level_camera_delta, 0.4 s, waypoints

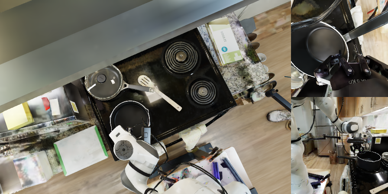R -77 1125 -60, 1 100 5, 0 5 -100, 45. Camera 1271, 0 99 14, 100 0 0

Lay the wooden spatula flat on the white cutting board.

R501459498500500500499
